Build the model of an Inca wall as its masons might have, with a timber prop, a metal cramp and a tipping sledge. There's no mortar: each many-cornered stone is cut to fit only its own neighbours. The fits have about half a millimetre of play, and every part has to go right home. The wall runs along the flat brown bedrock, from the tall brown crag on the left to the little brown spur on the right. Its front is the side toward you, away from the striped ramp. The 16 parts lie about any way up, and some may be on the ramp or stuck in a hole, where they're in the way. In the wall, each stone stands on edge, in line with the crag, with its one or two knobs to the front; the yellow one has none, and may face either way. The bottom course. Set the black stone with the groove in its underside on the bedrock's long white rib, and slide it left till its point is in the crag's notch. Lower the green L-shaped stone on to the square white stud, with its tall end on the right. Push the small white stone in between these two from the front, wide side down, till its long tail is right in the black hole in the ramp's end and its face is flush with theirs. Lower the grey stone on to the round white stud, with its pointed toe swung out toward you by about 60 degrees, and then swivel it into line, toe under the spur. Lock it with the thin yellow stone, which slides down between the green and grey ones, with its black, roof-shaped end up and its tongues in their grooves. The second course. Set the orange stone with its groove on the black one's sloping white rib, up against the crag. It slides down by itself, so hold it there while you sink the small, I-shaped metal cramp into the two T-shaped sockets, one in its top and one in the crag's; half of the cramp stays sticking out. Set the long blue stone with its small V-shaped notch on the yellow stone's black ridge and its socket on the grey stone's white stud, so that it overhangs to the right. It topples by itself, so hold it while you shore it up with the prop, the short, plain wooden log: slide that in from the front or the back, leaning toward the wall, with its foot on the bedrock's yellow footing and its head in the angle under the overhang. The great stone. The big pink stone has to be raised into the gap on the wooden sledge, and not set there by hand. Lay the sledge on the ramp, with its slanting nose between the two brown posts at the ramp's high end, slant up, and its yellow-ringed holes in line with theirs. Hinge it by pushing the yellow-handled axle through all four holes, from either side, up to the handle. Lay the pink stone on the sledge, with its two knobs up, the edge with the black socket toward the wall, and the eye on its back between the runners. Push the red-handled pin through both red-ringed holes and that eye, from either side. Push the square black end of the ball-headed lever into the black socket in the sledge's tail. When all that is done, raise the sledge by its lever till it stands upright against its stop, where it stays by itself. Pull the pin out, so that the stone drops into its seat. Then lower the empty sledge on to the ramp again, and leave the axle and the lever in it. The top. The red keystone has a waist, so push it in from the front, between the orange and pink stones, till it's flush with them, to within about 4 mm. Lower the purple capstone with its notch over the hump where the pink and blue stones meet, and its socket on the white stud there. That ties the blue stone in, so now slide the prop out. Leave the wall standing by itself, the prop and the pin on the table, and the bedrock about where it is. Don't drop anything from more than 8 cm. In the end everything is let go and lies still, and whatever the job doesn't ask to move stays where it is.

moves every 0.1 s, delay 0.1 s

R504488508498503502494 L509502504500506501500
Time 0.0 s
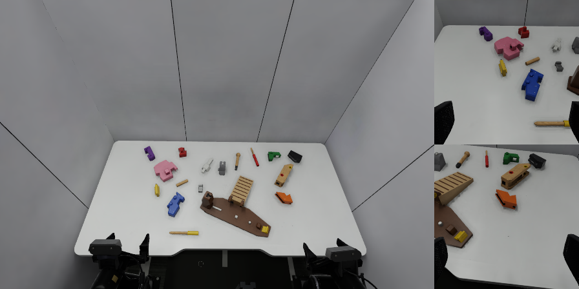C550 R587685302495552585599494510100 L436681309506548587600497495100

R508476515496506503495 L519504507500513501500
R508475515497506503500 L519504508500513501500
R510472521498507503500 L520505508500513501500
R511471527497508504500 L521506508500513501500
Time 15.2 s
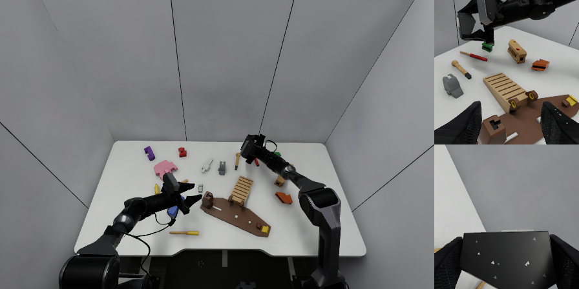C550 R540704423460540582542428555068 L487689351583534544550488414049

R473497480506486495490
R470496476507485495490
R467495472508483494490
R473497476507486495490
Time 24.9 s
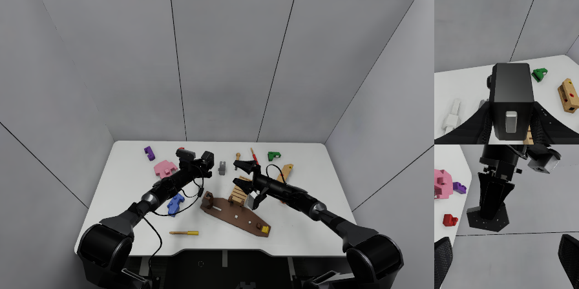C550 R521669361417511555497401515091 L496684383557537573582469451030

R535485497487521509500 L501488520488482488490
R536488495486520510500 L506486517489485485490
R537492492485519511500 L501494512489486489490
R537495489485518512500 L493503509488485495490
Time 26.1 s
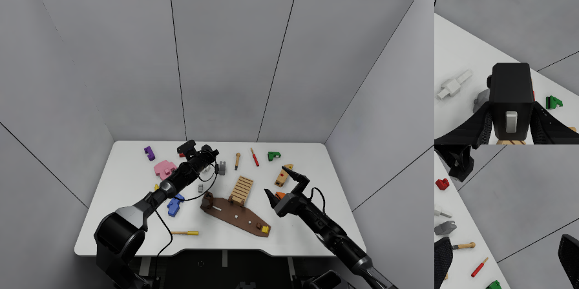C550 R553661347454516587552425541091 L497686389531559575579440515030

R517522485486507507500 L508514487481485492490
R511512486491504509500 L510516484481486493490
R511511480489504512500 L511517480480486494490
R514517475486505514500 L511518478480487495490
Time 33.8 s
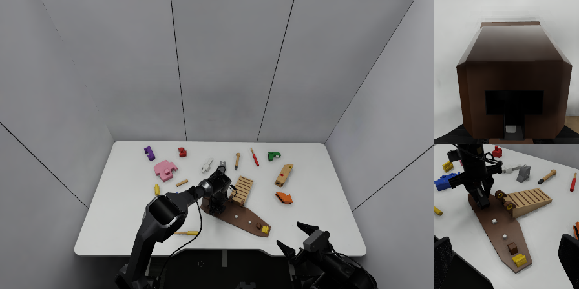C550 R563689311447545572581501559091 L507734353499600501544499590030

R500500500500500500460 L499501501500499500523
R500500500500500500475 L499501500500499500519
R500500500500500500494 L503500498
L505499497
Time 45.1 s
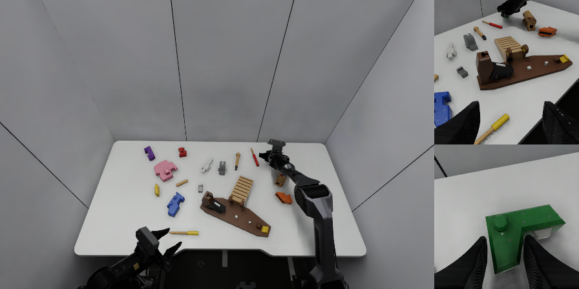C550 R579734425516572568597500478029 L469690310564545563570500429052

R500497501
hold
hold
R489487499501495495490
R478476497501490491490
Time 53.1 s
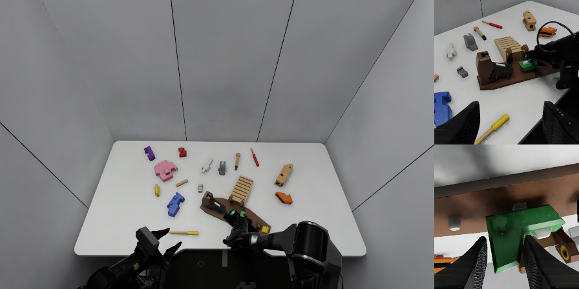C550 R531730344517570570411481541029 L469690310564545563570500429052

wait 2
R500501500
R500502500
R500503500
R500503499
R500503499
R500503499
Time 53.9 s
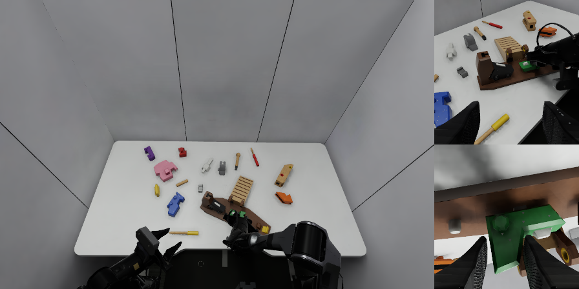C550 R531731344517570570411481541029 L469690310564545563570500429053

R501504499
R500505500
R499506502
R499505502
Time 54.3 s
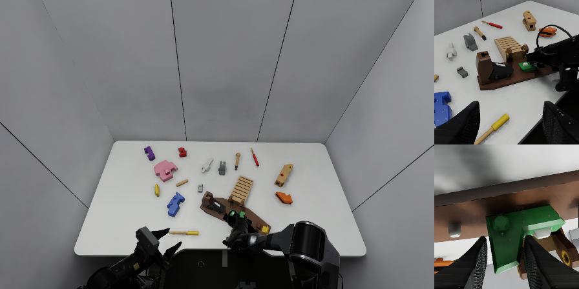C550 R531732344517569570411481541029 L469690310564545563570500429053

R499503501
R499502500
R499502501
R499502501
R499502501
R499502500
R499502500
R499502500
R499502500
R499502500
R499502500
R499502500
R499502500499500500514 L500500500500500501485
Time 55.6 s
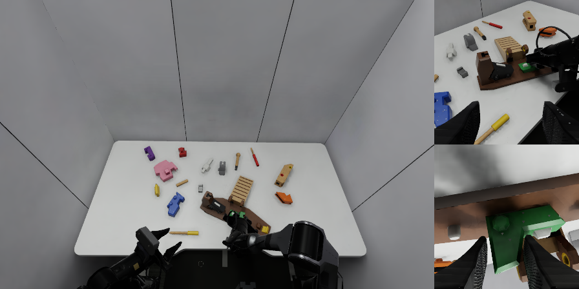C550 R531732344517569570411481541029 L469690310564545563570500429053

R499502500499500500508 L500500500500500500485
R499502500499500500505 L500500500499500500493
hold
hold
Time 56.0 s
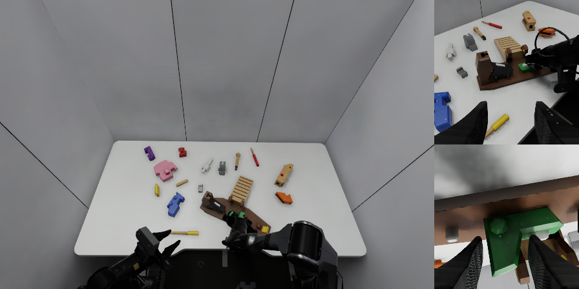C550 R530733344517569570411481541036 L469690310564545563570500428038

hold
hold
R498490490 L503488508497499503500
R496480480 L505476517494498506500
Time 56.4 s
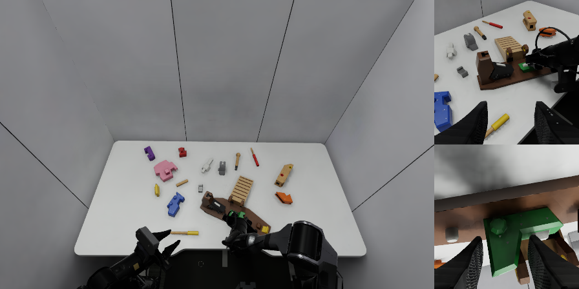C550 R530733344517569570411481541036 L469690311563545563570500429038

R505465477499504506500 L510467530491496508500
R515452479500508511500 L513465540489495510500
R525454486501511513500 L513474543489495509500
R530463491501512512500 L513482541491497508500
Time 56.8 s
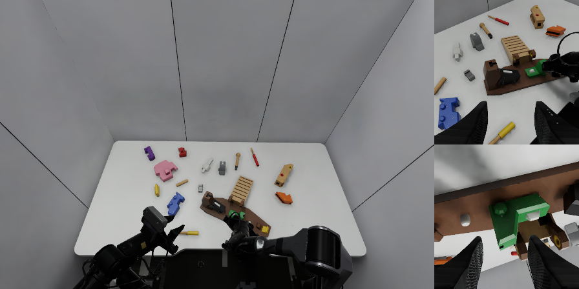C550 R530724337513573567415474545036 L473679321556556560573500432038

R530471494500511511500 L513488537491498507500
R530474495500511511500 L513493537491498507500
R530477494500511512500 L513496538492497506500
R528479493499511512500 L511499539492497507500
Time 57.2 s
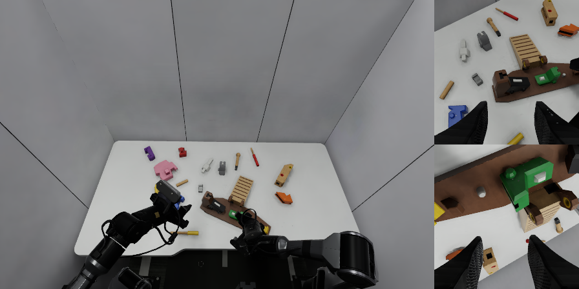C550 R538715334510576565425463554036 L478674334550566556575499434038

R526482493499511513500 L510503540492497506500
R524484493499511513500 L509506540492497506500
R523486492498511513500 L509509540492497506500
R522488492498511513500 L508511539493497506500
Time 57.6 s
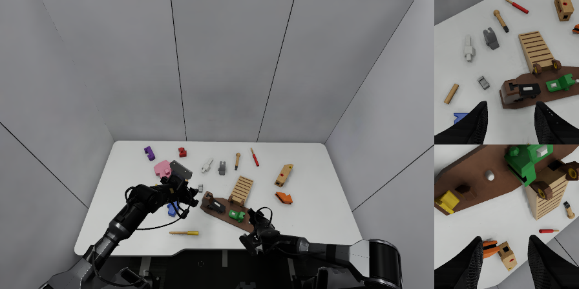C550 R546709332506578562437454563036 L483675348543575551577499437038

R521490491498511514500 L507513539493497506500
R519492491498511513500 L506516538493497506500
R518492491498511513500 L505519537492497505500
R517493491497512513500 L505521536493496505500
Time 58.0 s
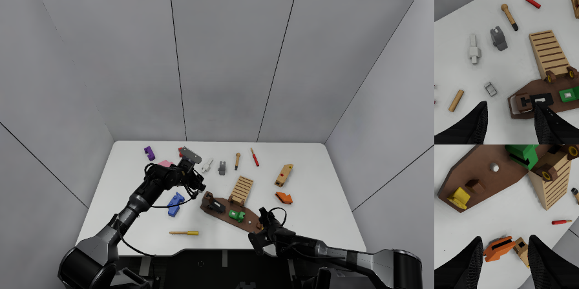C550 R552707329501580560452448571036 L486680361536581546579499439038

R516494491497511513500 L504522535493496505500
R515495491497511514500 L503525534493497505500
R514495491497511514500 L501527534493497505500
R513495491497511513500 L500528532493497505500
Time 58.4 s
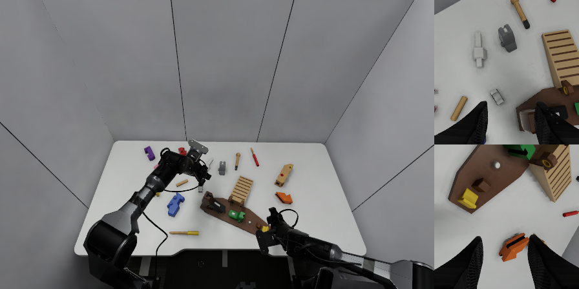C550 R556705327496582557467445577036 L489686372531585542581499441038

R511495490497511513500 L499530530493497505500
R511496490497511514500 L498531529493497504500
R510496491497511514500 L498531528494497504500
R509496491497510514500 L497533527494497504500
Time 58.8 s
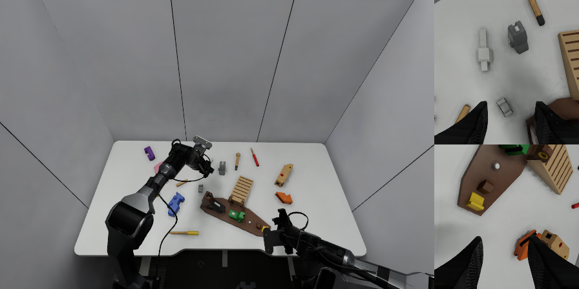C550 R559704324490583555486444582036 L490698384525590536583499444038

R508496491497510514500 L496534525494497505500
R507497491497510513500 L495535524493497505500
R506496491498510513500 L494536522493497504500
R505496491498510514500 L493537520494497504500
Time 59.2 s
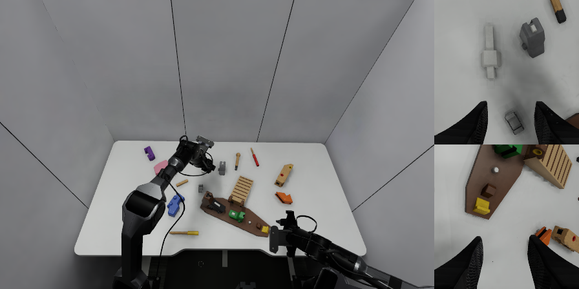C550 R561703321483583554504446584036 L491710393520593530584499446038

R505496492498510514500 L492537518494497504500
R505495492497511516500 L492538517494497504500
R505494491497511516500 L491538516494497504500
R503495492498509514500 L491532512495497504500
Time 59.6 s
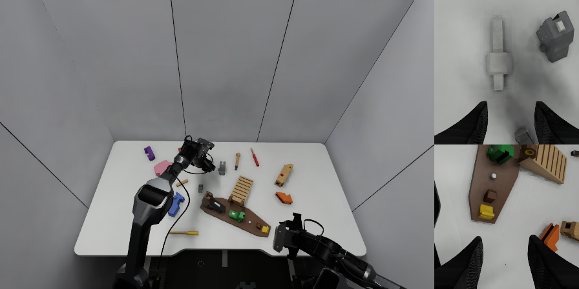C550 R562702319476581554522450584036 L490723399516596525586499448038

R502495491498510516500 L492518506496498502500
R503493491498511519500 L494506502
R503492491498513521500 L496499501
R501490491498512521500 L497497500
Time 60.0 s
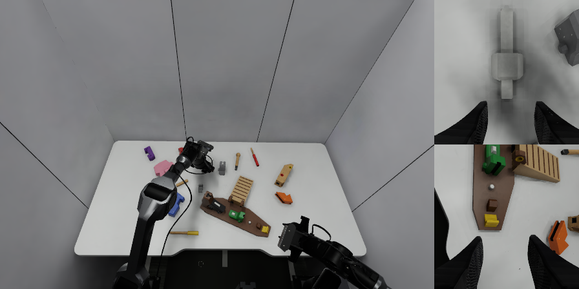C550 R563700317467576557541458581036 L488730401513597522587500450038

R501490491499511521500 L497498499
R501489492499512522500 L497499499
R500489492499511523500 L497499499
R499488492500511523500 L498499500
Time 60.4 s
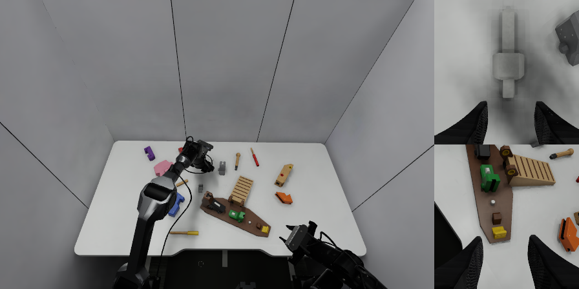C550 R563696314458567561561471574036 L488730401513597522587500450038

R499488493500510521500
R500489494501508519500
R500490495501507516500
R501491496501506515500
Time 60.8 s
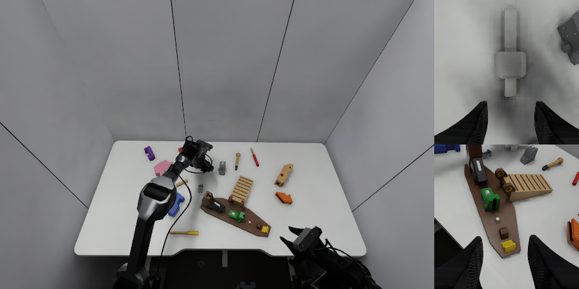C550 R563693312451556567573485566036 L487730401512597521587500450038

R501491496501506515500
R501491496501506515500
R500493497501504511500
R500496497500502506500
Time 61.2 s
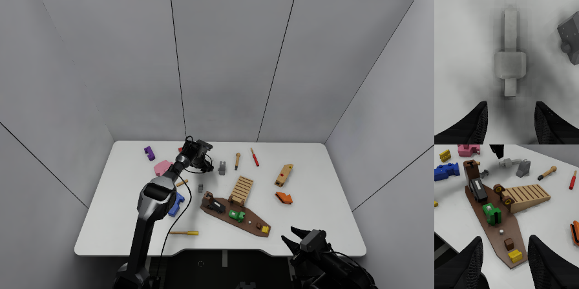C550 R563690312448547571580497560036 L487730401512597521587500450038

R500499497500500503500
R500500498
R500500498
R501500498
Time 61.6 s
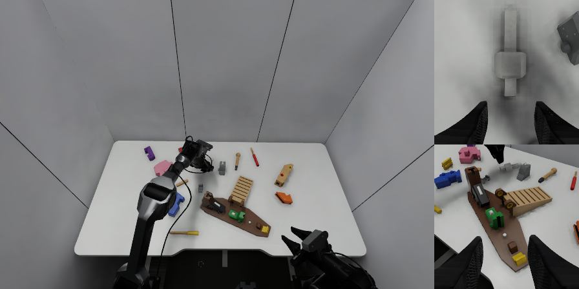C550 R563689311447546572581500559036 L487730401513597521587500450038

hold
hold
hold
hold
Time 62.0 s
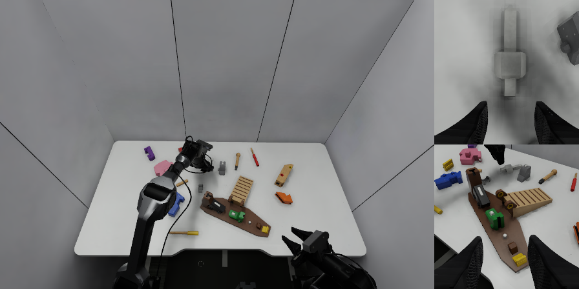C550 R563689311447545572580500559036 L487730401513597521587500450038

hold
hold
hold
L501508502
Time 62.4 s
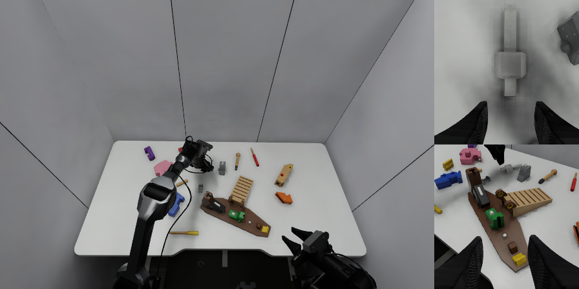C550 R563689311447545572580500559036 L487730401513597521587500450038

L502515504
L502515504
L502516505
L503514505502501500500
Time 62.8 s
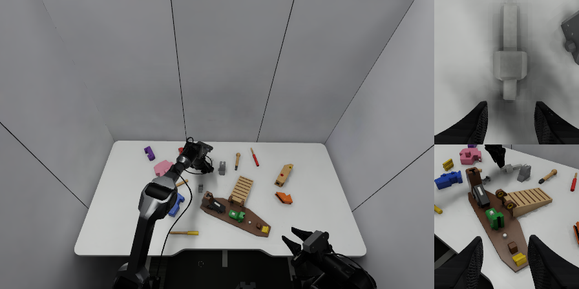C550 R563689311447545572580500560036 L487733401512597520587499451038

L503513506
L502510505
L502510504
L502510504
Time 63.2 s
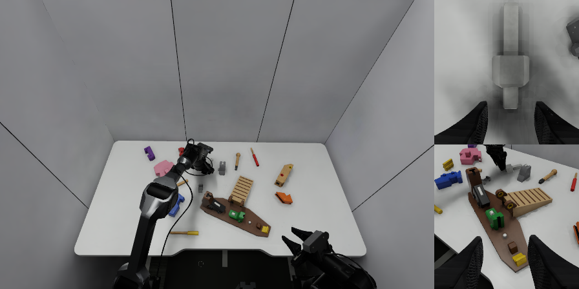C550 R563689311447545572580500560036 L488736402512597521587500451038

L502510504
L502510505
L502508505
L501506504
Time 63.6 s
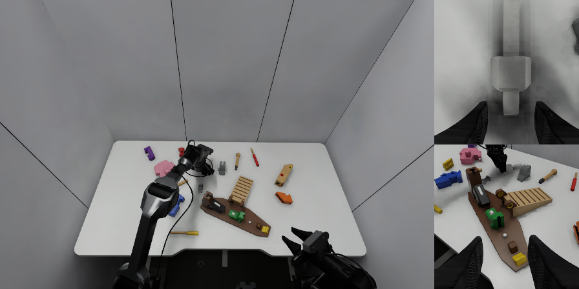C550 R563689311447545572580500560036 L488740403512597520587500451038

L501503504
L501502503
L501501503
L501501503
L501502503
L501501502
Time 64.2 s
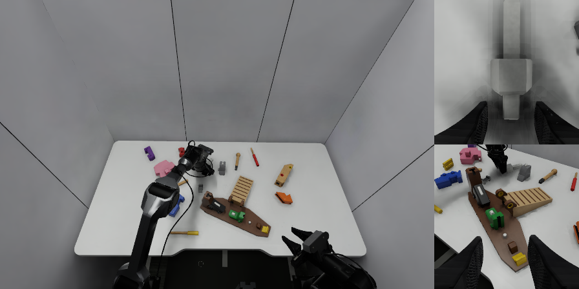C550 R563689311447545572580500560036 L488741403512597521587500450038

hold
hold
hold
hold
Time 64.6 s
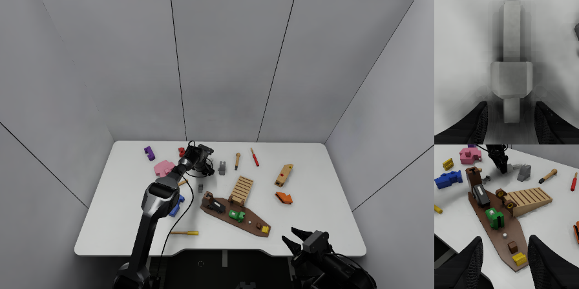C550 R563689311447545572580500560036 L488741404513597522587500450038

L500500500500500500462
L500500500500500500462
L500500500500500500478
L500500500500500500488
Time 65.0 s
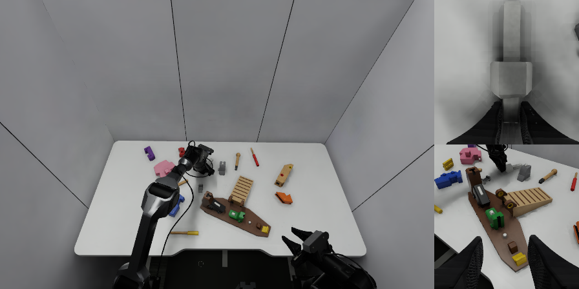C550 R563689311447545572580500560036 L488741404513597522587500450014

L500500500500500500488
L500500500500500500488
L500494500
L499488500
L499482500
L500478499
L500481499
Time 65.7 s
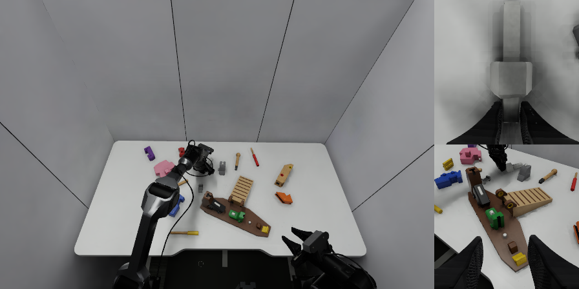C550 R563689311447545572580500560036 L488739404513597521587500450014

L499485499
L499489499
L499491499
L499491499
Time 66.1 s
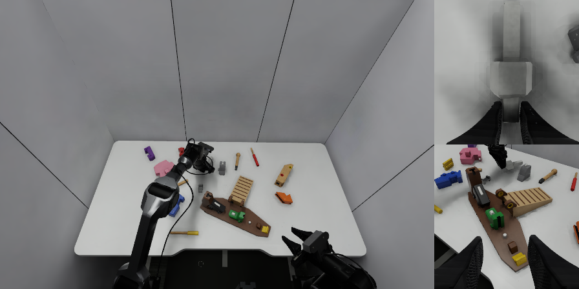C550 R563689311447545572580500560036 L489737404513597521587500450014

L500491499
L500493499
L500495500
L500497500
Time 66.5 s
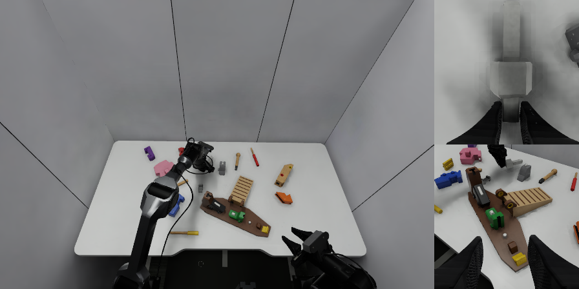C550 R563689311447545572580500560036 L488735404513597521587500450014

hold
hold
hold
L504486495502499500490
L507472489503499499490
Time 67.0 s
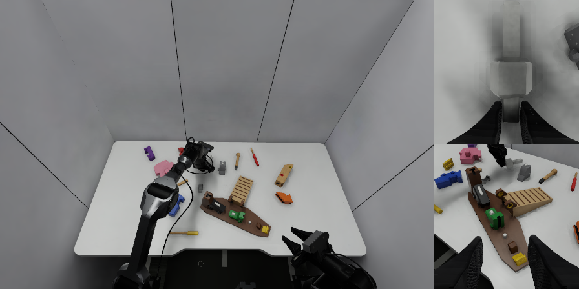C550 R563689311447545572580500560036 L488734404513597522587500450014

L513457478505499498490
L517449470505499497490
L520452460505498497490
L522457454504497496490
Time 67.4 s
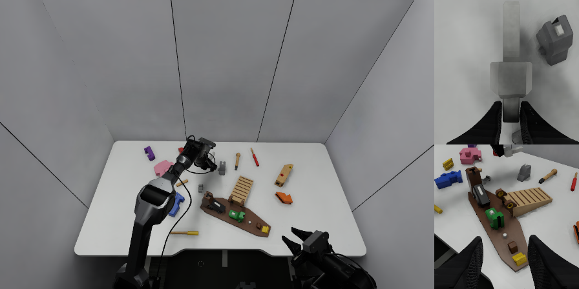C550 R563689311447545572580500560036 L492719397515595527587501451014

L521473454502497497490
L520486457501497498490
L518494459
L512499471
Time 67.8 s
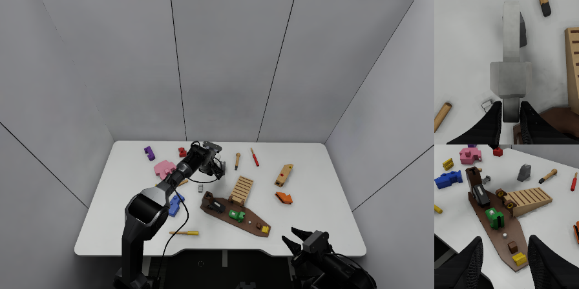C550 R563689311447545572580500560036 L498707382516594530588500453014

L512504472499498499490
L513508468
L516511462498498499490
L513509471
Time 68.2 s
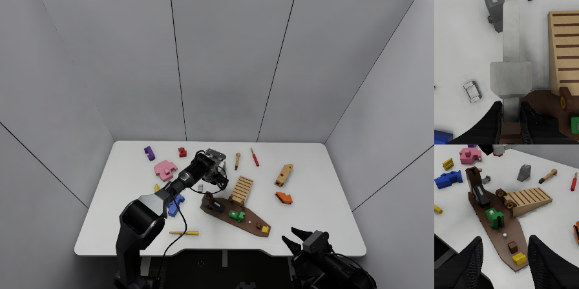C550 R563689311447545572580500560036 L502707371516594529589499454014

L511511471498499500490
L510515468498498501490
L512518462498498501490
L510515471
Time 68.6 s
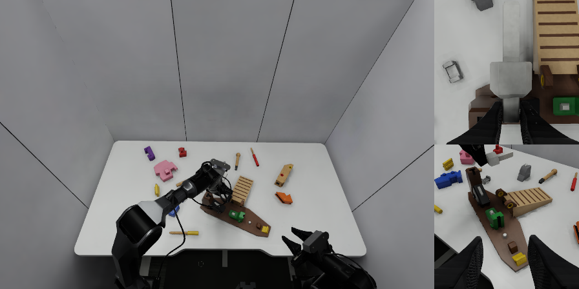C550 R563689311447545572580500560036 L505709361515595527589499455014

L508516471498499501490
L506517468
L506520461498499502490
L505516470
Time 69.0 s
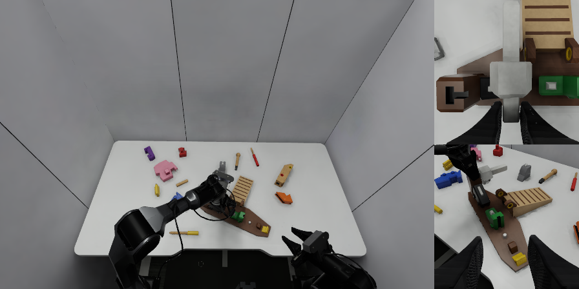C550 R563689311447545572580500560036 L508714349513596525590499456014

L503520472499499501490
L501524471499499501490
L500529468
L500523475499500501490
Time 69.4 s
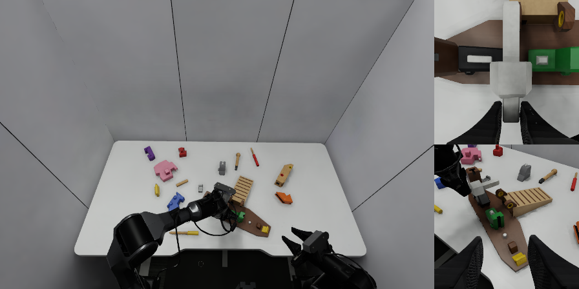C550 R563689311447545572580500560036 L508720339511596524590501457014

L501524486
L501525495
L500528497
L499529497
